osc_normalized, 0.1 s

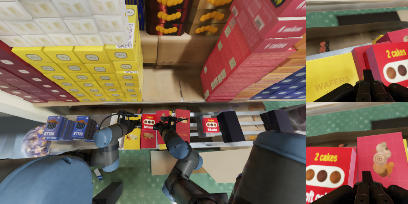R 459 -67 524, 54 15 -83, 0 -98 -18, 0. L 474 74 523, 41 -43 -80, -30 -90 33, 0. Camera 293 1 1294, 38 -3 -93, -3 -100 2

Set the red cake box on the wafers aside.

[0.000, 0.009, -0.017, 0.000, 0.000, 0.000, 1.00, 0.001, -0.008, -0.021, 0.000, 0.000, 0.000, 1.00]
